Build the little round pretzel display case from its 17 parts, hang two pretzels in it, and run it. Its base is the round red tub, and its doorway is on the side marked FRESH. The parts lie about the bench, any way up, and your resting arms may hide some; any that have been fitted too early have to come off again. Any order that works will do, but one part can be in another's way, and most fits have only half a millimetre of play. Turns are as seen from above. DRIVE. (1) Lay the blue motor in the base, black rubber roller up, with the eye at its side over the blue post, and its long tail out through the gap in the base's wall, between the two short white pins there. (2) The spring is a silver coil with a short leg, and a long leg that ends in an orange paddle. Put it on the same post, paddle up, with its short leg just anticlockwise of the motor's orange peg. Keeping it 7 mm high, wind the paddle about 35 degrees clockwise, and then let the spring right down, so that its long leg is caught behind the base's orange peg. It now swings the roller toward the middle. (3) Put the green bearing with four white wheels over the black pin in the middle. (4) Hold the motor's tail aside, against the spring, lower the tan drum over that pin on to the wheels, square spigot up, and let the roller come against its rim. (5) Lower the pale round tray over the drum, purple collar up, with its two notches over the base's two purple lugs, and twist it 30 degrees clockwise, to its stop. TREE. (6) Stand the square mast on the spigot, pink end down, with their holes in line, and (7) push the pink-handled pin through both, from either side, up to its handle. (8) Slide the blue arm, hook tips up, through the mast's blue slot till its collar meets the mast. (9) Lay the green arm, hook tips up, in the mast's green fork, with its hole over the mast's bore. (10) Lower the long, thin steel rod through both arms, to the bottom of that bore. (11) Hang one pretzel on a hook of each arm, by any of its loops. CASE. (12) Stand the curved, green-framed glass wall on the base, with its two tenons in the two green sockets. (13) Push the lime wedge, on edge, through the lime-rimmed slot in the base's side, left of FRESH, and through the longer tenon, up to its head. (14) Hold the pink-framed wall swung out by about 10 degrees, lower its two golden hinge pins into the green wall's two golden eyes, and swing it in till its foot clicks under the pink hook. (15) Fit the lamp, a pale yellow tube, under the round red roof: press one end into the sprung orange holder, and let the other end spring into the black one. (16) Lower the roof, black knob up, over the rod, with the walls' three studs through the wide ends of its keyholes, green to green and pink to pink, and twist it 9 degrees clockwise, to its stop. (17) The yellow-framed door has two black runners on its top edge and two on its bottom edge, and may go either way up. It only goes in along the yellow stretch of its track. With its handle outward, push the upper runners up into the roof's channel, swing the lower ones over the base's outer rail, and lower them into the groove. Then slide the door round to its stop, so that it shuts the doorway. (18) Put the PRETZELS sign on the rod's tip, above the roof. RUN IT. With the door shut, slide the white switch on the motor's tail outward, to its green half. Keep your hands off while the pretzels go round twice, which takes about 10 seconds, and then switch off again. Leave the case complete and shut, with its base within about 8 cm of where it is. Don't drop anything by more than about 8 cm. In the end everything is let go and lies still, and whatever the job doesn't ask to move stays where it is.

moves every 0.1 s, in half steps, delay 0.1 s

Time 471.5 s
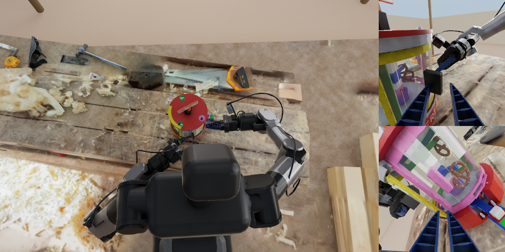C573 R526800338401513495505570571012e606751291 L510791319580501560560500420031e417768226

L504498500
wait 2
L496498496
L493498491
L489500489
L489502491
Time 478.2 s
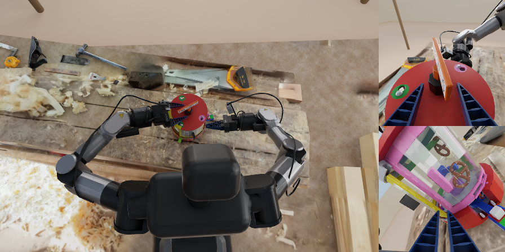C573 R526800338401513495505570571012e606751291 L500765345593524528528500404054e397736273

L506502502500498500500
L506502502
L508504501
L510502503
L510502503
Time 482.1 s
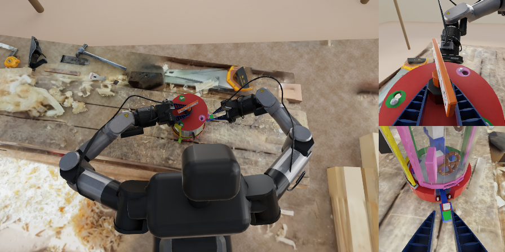C573 R536804352421561492489499599026e608734300 L504766346593524529529501404036e399737276

R507500513513490491500
R504500506508494495500
hold
hold
hold
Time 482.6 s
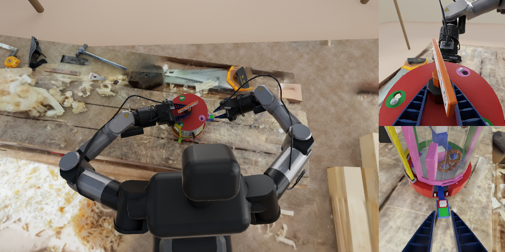C573 R537804354426566492482492598026e606732302 L504766346593524529529501404036e399737276

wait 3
R490512499
R482522499
R478524494
R484520497
R486514497
R488512499
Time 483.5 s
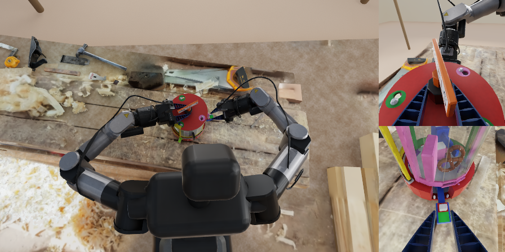C573 R533808354426566492482491598026e605735302 L504766346593524529529501404036e399737276

R490510497
R490510497
R490510497
R488510497
R494508500
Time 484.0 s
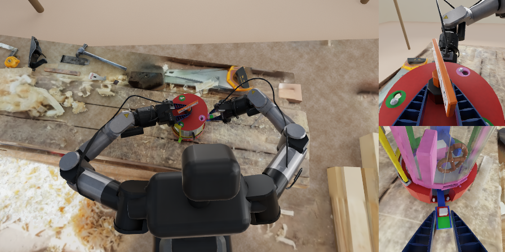C573 R531811354426566492482491598026e603736303 L504766346593524529529501404036e399737276

R498504500
hold
hold
hold
R500502498498500500480
R500500498498500500480
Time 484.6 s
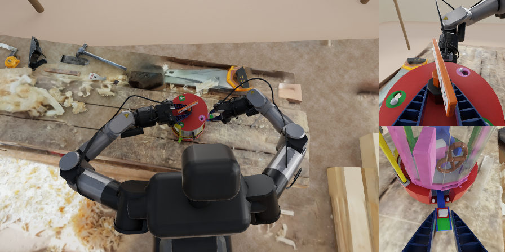C573 R530811354426566492482492598021e603736303 L504766346593524529529501404036e399737276

R500500500500502500491
R500500500500500500493
R500500500500500500493
R500500500500500500493
hold
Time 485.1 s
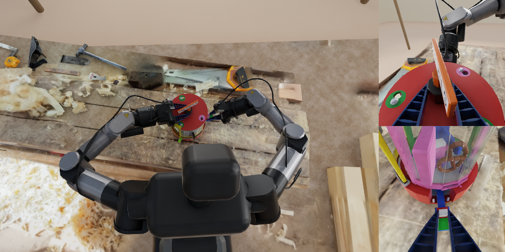C573 R531811354426566492482492598014e603736303 L504766346593524529529500404036e399737276

hold
R504500500
R508500503
R512500503
R516500505
R520500505
R522502508
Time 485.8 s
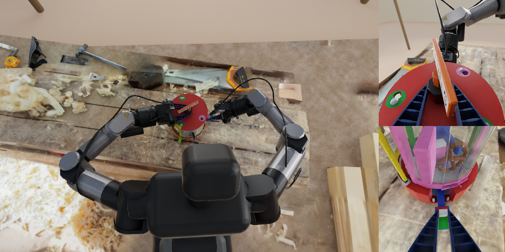C573 R531811354425566491481492598014e603736303 L504766346593524528529500404036e399737276

R522502508
R520502505
R516502505
R514502505
R512502505
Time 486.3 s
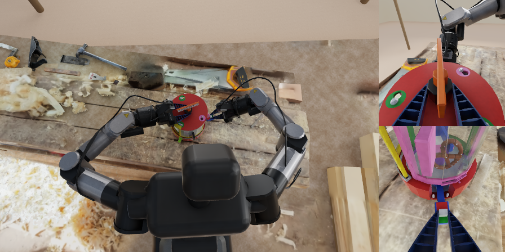C573 R533811354425566491481492598014e603737303 L504766346593524528529500404036e399737276

R510502505
R510502505
R510502505
R510500505
R510500505
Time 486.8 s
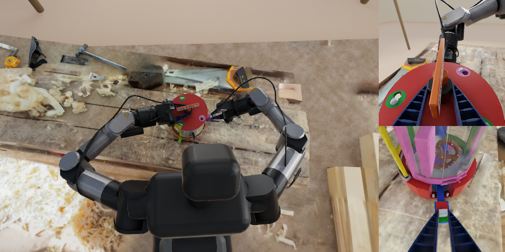C573 R533811354425566491481492598014e602737303 L504766346593524528529500404036e399737276

R510502505
R510502505
R510500503
R508500503
R508502503
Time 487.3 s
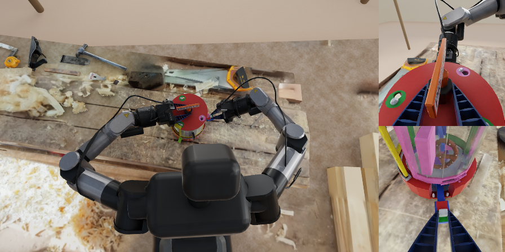C573 R534811354425566491481492598014e603737303 L504766346593524528529500404036e399737276

R508502505
R508502505
R508502503
R508500503
R508500503
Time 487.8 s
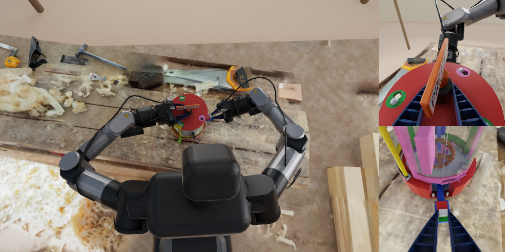C573 R534811354425566491481492598014e603737303 L504766346593524528529500404036e399737276

R508502505
R508502505
R508500503
R506500502
R506502502
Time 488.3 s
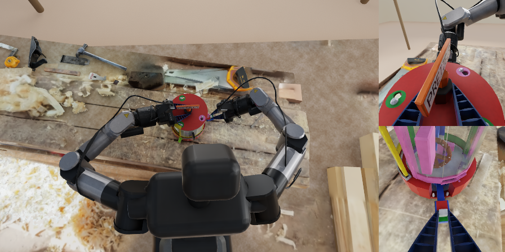C573 R534811354425566491481492598014e603736303 L504766346593524528529500404036e399737276

R508502503500502498514
R508502503500502498512
R504500502500500498508
R494500500
R496498500
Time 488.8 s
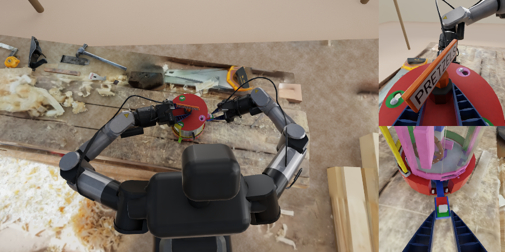C573 R535812355426567492482492598025e603736303 L504766346593524528529500404036e399737276

hold
R508492501
R518484503
R520484505
R514488505
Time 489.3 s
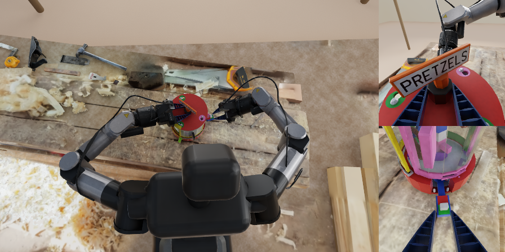C573 R537810355426567491482493598025e604735303 L504766346593524528529500404036e399737276

R512492505
R512492505
R512492505
R512490505
R506492504
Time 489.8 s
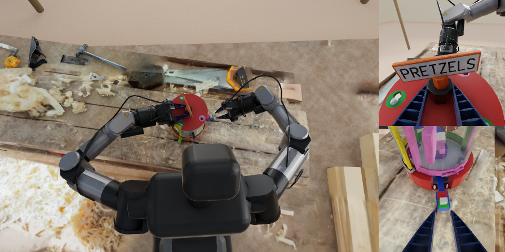C573 R540809355426567491482493598025e605734302 L504766346593524528529500404036e399737276

R502494504
R500496502
hold
hold
hold
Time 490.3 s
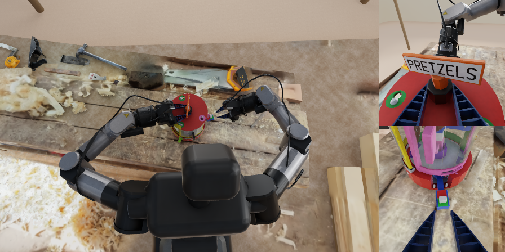C573 R541808356426567492482492598025e605734302 L504766346593524528529500404036e399737276

L500500500500500500521
L500500500500500500521
L502496500500500500514
L502492500
L502494500
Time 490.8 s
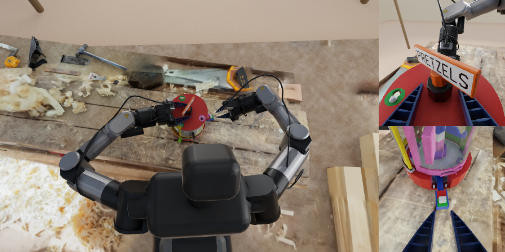C573 R541808356426567492482492598025e605734302 L504767346593524528529500404056e399737276

L500496502
hold
hold
hold
hold
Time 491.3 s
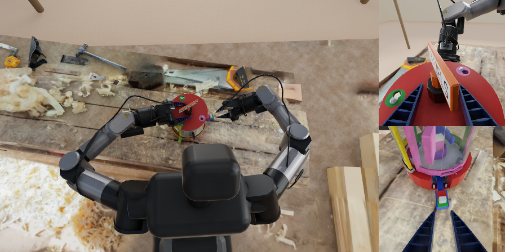C573 R541808356426567492482492598025e605734302 L504767346593524528529500404056e399737276

hold
hold
hold
hold
hold
